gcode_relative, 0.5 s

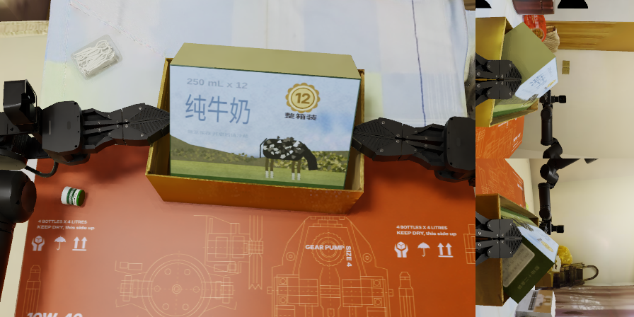R 418 -159 152, 15 99 -1, 99 -15 -6, 0. L 442 124 150, 14 -99 -2, -99 -14 5, 0. Camera 160 -2 845, 31 2 -95, 1 -100 -2

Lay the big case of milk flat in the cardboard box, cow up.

T1 G91 G1 X19.5 Y-2.6 Z32.2 A1.8 B12.0 C4.5 S0.0
T2 G91 G1 X19.8 Y0.0 Z32.8 A0.4 B12.2 C-3.7 S0.0
